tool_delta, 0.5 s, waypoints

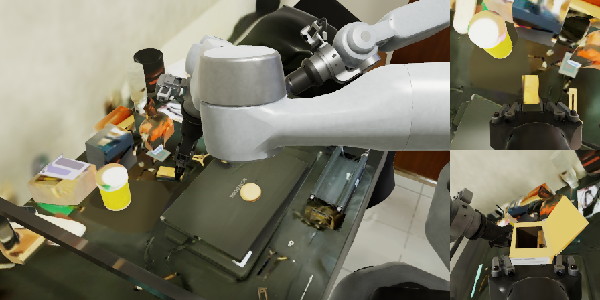R 44 640 766, -84 47 -27, 14 66 74, 64. L -100 732 678, -27 96 -2, 15 7 99, 31. Camera 771, 0 70 72, 100 0 0

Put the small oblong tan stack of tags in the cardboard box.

R500500500500500500459 L509516419479519583469
